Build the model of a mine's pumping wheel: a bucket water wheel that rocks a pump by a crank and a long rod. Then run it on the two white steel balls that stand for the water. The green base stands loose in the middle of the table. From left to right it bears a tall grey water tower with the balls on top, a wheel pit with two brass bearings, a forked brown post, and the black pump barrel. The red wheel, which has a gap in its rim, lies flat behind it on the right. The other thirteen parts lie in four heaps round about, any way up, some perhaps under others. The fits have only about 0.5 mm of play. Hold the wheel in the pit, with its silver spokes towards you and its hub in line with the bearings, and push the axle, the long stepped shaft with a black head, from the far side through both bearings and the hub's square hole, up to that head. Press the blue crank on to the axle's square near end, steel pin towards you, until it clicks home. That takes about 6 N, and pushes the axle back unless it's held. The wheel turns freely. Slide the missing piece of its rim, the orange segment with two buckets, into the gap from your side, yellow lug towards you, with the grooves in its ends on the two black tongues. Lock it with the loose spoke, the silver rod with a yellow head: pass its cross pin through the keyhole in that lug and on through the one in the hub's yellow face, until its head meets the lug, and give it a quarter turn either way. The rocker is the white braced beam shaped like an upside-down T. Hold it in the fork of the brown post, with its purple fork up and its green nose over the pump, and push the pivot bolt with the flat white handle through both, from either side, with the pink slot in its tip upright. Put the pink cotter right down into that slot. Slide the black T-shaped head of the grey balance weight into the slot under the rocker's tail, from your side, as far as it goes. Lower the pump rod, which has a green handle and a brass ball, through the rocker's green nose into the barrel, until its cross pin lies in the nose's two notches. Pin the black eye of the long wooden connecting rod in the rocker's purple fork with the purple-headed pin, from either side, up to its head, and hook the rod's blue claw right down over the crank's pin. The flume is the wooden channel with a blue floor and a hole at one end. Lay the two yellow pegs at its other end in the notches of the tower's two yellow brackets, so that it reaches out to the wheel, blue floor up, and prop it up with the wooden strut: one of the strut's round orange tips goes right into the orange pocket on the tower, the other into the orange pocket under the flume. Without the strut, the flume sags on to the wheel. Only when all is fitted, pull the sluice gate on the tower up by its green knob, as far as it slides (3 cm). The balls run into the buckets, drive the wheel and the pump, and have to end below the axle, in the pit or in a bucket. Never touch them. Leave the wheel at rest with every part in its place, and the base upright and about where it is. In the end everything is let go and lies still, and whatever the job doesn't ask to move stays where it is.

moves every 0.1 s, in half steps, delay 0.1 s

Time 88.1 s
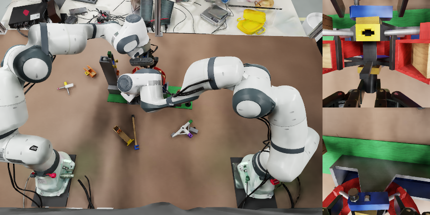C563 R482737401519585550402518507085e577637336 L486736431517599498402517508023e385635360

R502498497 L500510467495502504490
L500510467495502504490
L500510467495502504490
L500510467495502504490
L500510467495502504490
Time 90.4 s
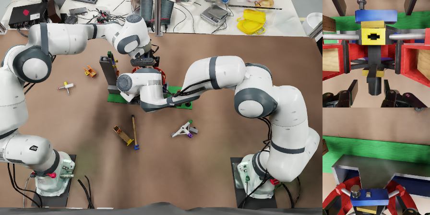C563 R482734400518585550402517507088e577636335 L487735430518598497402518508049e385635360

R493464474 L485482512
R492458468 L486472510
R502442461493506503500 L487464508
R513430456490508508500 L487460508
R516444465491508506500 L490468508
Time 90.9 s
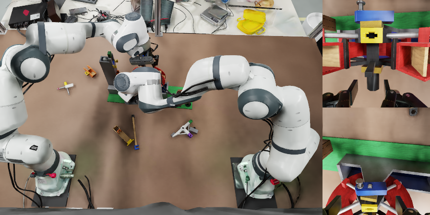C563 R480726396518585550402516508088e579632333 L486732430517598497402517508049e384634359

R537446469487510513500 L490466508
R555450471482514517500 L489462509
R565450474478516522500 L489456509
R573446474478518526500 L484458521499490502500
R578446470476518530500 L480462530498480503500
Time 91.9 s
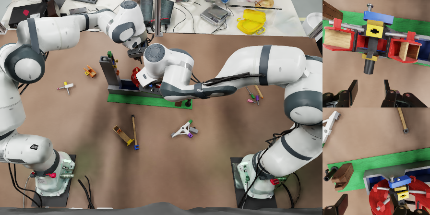C563 R501708385504596526404497527062e603611320 L480722434515599497402514489049e383630357

R569486471475518527495 L490510548494460506500
R553488478480514523500 L497510541495466504500
R560494482482516524500 L496514546495464504500
R562502479479518525500 L497518548495462504500
R548502481483514522500 L499518545496466502500
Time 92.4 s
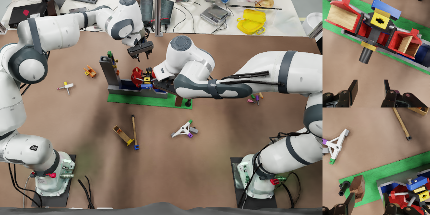C563 R514709380495599511408491539049e612606309 L476722439512599498407510466049e384631357

R554508488481516521500 L499518545496466502500
R553516485480518523500 L497520544496464502500
R547516488480516523500 L496518543498466503500
R548524489481516521500 L494518542498466503500
R548532489481516521500 L494518542497466505500
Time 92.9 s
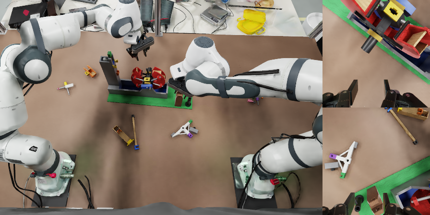C563 R527716375486599496415490552049e616604301 L473723443510599498417507445049e385633358

R547536488480516520500 L494518542495464504500
R545542489480516520500 L494518542498464503500
R543546493481516518500 L494520542498464503500
R540550493481516518500 L492520541498464503500
R537554495482514517500 L490520541497462505500
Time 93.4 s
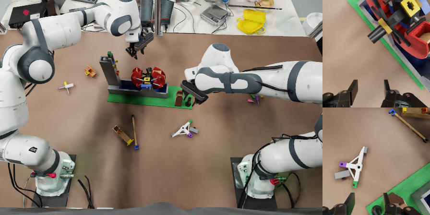C563 R540727370477596483422493562049e618604301 L469724447508600498431504428049e386635359

R533558498482514517500 L487520542497458505500
R517548504486512514500 L491520539498464503500
R513556506484510513500 L492520538499464504500
R511564509483510515500 L489520538499462504500
R507560512484510513500 L490520534499466504500
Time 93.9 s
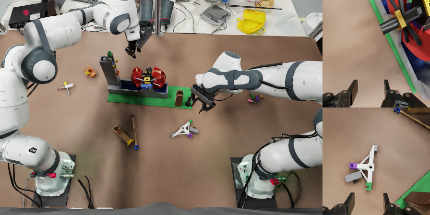C563 R550738366471592474428497569049e619604304 L465726451506600497451501413049e387636360

R505566515484510513500 L486520536499462504500
R500568514487510513500 L483520537498456506500
R483570511491506511500 L477522538498450506500
R472572506493504510500 L475522538500448507500
R467550510497502508500 L475524538500446507508
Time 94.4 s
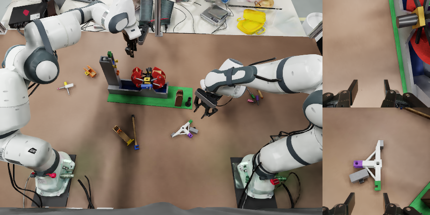C563 R555750363467588467432502573049e617606313 L460727454504600497477498403049e387637361

R464530515500502507500 L474524536500446507508
R465512520502502508500 L472522535500446507506
R465500525503500509500 L471522533502446508500
R465496525504500508500 L473522530502450508500
R466498526504500508500 L475520527502456508500
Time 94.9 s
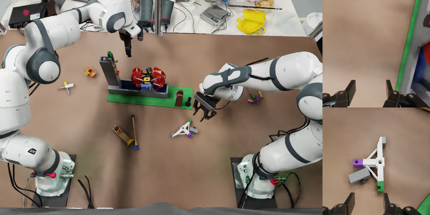C563 R555756362466587465432503574049e616607319 L454729457501600497513497401056e387638361

R470498521503500507500 L480518523503464507500
R478502515 L488514521502476504500
R489506509 L490514519502480504500
R497508505 L488514518502480504500
R502506501 L486514517503476507500
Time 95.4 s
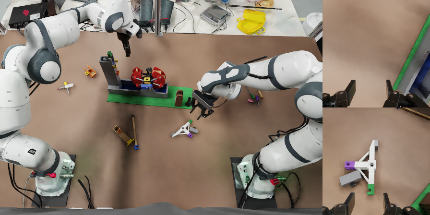C563 R550755364463587467432499573049e615608320 L450731458499600497533497406056e387638361

R504502501 L485514516503476507500
R504498501 L487514516503480507500
R503494499 L492512512502488504500
R501494498 L495510511502494504500
R501494498 L498510511
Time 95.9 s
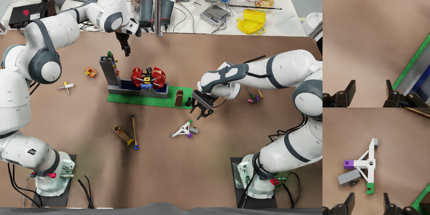C563 R550756365463587466432500574049e615609322 L447732459498600497545498411056e387638361

R501494498 L498510511
R501494498 L498510511
R501494498 L498510511
R502494497 L501508510
R504496498 L503506509
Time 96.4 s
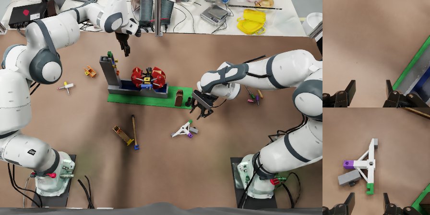C563 R550756365463587466432500573049e615609322 L447732459497600497545499411056e388638361

R504496498 L506504509
R504496498 L506502509
R504496498 L503502509
R502496497 L502502508
R502496497 L501502506
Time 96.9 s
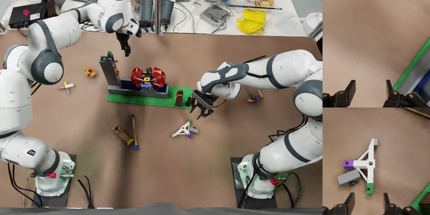C563 R550756365463587467432499573049e615608321 L447733460496600498545500411056e389639361

R503498495
R503500495
R504500493
R503500495
hold
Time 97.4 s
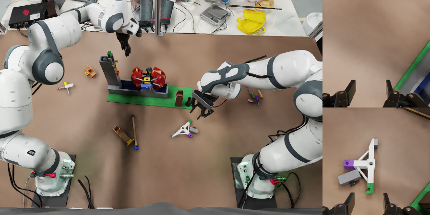C563 R551755365463587467432499573049e615608321 L447733461496600498546500411056e389639362

hold
hold
L487502498502484501500
L475506498502468504500
L461508498501454506500
L453512495503450507500
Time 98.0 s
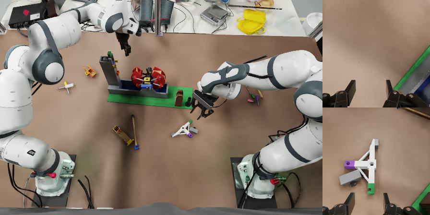C563 R551755364463587467432499573049e615608321 L446733461496600498553500415056e389639362

L448512492503446507500
L447510486504446508500
L443506481504446508500
L442502476505446511500
L439498472505446511500
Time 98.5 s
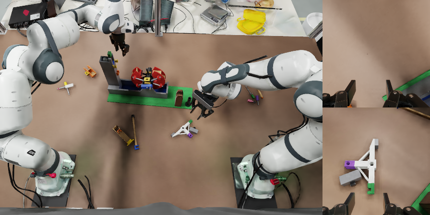C563 R551755364463587467432499573049e615608321 L438737463494600498579504438056e387639362

L439498469506446509500
L438498466506444509500
L437498465506444509500
L436500463506444509500
L435500460506446509500
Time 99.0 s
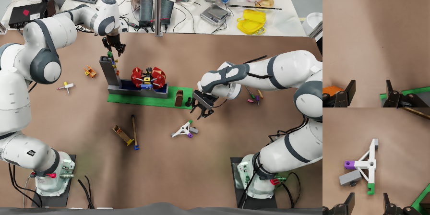C563 R551755364463587467432500574049e615608321 L429739462490599498595509470056e386635360

L435500460508446510500
L435500457509446508500
L434498454509446508500
L434498451509446508500
L433498449509446508500
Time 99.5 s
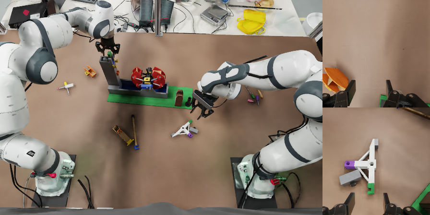C563 R551755364463587467432500574049e615608321 L419741459486599498599514505056e385631357

L432498448509446508500
L433500446509446508500
L432500443510446507500
L432500443510446507500
L431500440510446507500
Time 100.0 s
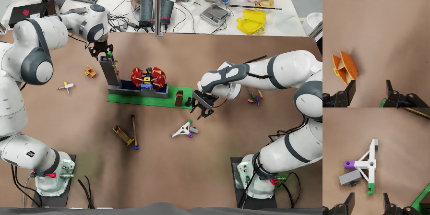C563 R551755364463587467432500574049e615608321 L409742455482598498590517540056e383627353

L431498438512446508500
L432498436512446508500
L430498435512448508500
L429500434512448508500
L427500433513448509500
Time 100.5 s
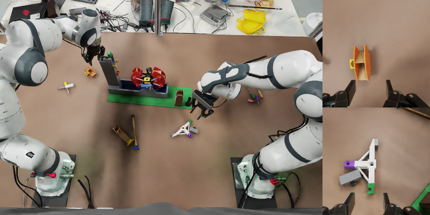C563 R551755364463587467432500574049e615608321 L398744449479598497570517570056e382622349

L426500430513448509500
L426498430515450510500
L426498427514450512500
L424496426516452513500
L423496425516452513500
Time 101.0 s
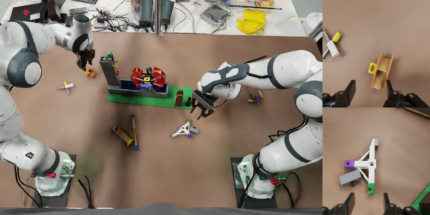C563 R551755364463587467432500574049e615608321 L386747441477597496540513591056e379618344

L421496424516452513500
L420498421517452511500
L420498421517452511500
L423498420517454511500
L444494432512470510500
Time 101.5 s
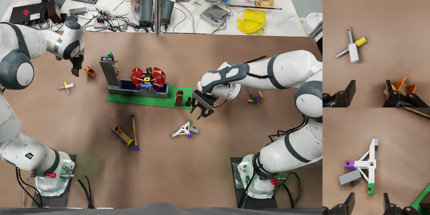C563 R551755364463587467432500574049e615608321 L373748432473596496506506600056e376615339

L451496436512474508500
L458496441512478508500
L458498444512478508500
L467498452507486507500
L474502459506492506500
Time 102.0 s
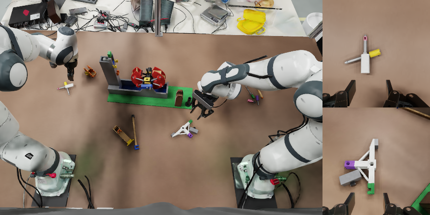C563 R551755364463587467432500574049e615608321 L365750426471596496485499599056e374612336

L480506465504498505500
L482508469
L483510472
L482512473502502504500
L480514475502502504500
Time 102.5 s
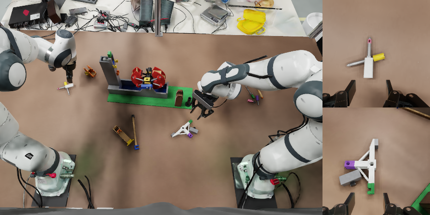C563 R551755364463587467432500574049e615608321 L363752424471596496481498598056e373612335

L479518477503502507500
L481514478501502506500
L484512480501504506500
L488510482501504506500
L487508484501504506500
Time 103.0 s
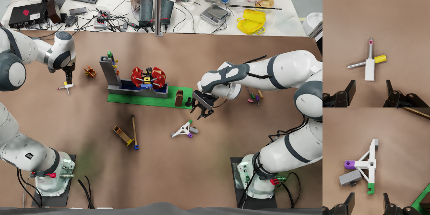C563 R551755364463587467432500573049e615608321 L362753423471596497480497598056e373612335

L487508484501504506500
L487508484501504506500
L488506485499504504500
L493502488
L497498493
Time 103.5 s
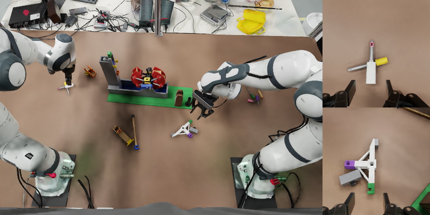C563 R551755364463587467432500573049e615608321 L360755421469595497481497598056e373612335

L499496497
L500494500
L500494500
L501494498
L501494498
L501494498
L501494498
L501494498
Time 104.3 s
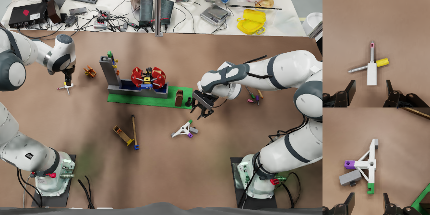C563 R551755364463587467432500574049e615608321 L360755421469595497482497598056e373612335

L501496498
hold
L501500496
L501502496
L499500497
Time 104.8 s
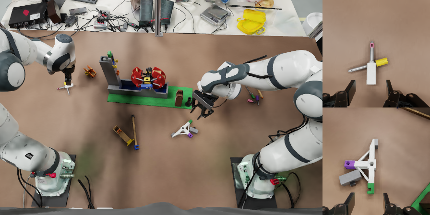C563 R551755364463587467432500574049e615608321 L360754421469595498482496598056e373612334

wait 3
R497508498 L496510499
R495514497 L494520498
R493520493 L491528499
R491526492 L487536501501500498500
R491532492 L486544507
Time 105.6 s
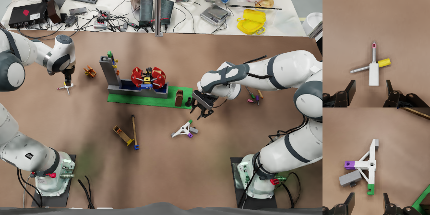C563 R550755364463587466432500573049e615608321 L360755419469595497481497598056e373612335

R490538493 L483550511
R489540495 L482554512
R486542496 L484554513
R484540495 L483554515
R482540495 L485550516
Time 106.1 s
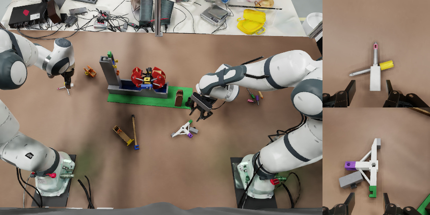C563 R550759362465587465431501573049e614609323 L358760418470595497481497598056e373613337

R481538497 L485548516
R481538497 L485548516
R481536497 L486540517
R479534498502502504500 L489532517
R479534498504502505500 L491526518
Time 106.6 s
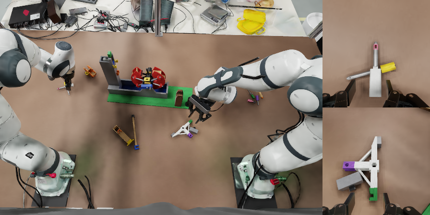C563 R549762361465587465432502573049e613611326 L357764418470595497481497598056e374615340

R479534498504502505500 L491522518
R481534497504500505500 L491520518
R481536497 L491520518
R484530499 L492520516
R484526502 L495516516
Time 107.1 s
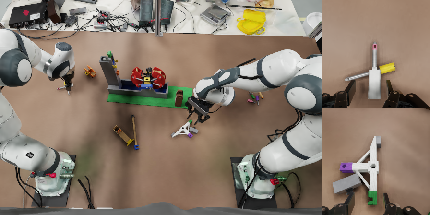C563 R547765360464587465432502574049e611612328 L357766419470595498481496598056e374616341

R488522504 L497510512
R488520504 L500504507
R489520502
R489520502 L503496499
R493518500 L502494497
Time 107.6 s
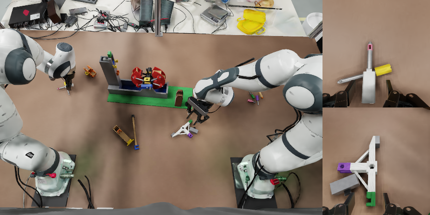C563 R547766360463587466432501574049e611612329 L356768421469595498482496598056e375618344

R496514499 L503494495
R498508503 L503494495
R499502504 L503496495
R501498506 L503496495
R503496502 L503496495
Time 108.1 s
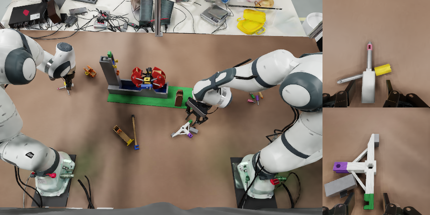C563 R545768360463587466432499574049e610614331 L356768421469595498482496598056e375617344

R503496499 L503496495
R502496497 L503496495
R501496496 L503496495
R502496497 L503496495
R502496497 L503496495
R503496499 L502496494
R503496499 L502496494
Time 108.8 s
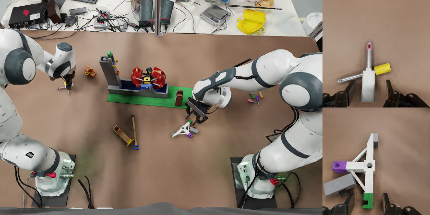C563 R545768360463587467432499574049e610614331 L356768421469595498482496598056e375617344

R503496499 L499498494
R501496498 L501498496
R502496497
R502496497
R502496497
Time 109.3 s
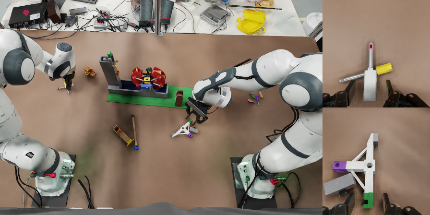C563 R545768360463587467432499574049e610614331 L356767420470595498482496598056e374617343

R502496497
R502496497500500500460 L499500502500500500460
R502496497500500500460 L499500502500500500460
R502496497500500500460 L499500502500500500460
R502496497500500500468 L499500502500500500462
R502498497500500500484 L499500502500500500477
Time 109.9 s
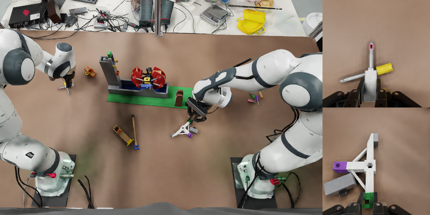C563 R546768360463587467432499574016e610614331 L356767420470595498482496598023e374617343

R501498498500500500484 L499500502500500500479
R500498500500500500484 L499500502500500500479
L499500502500500500479
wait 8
R496496499 L499488502
R492492502 L499474502
R482484502 L499452502
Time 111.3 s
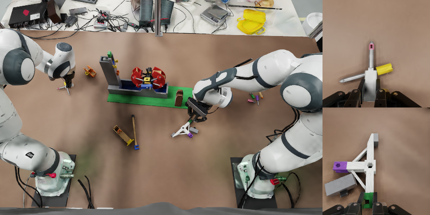C563 R546768360463587467432499573016e610613330 L356767420470595498481496598022e374616342

R472478506 L502436501
R474466507 L508416498501504498490
R480456508 L514406493499506497490
R488444507 L542420480501514496490
R496436507499502497490 L565438466501522496490
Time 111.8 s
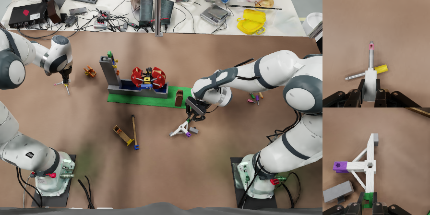C563 R542763360461586466432498574016e611612327 L356755421469595498482496598022e372612335

R500430507 L585458455502528494490
R506450506 L568478459501522496490
R511454509494506494490 L569484457499524497490
R516458513487510491490 L569484457499526497490
R518454517482516491490 L580480455499530497490
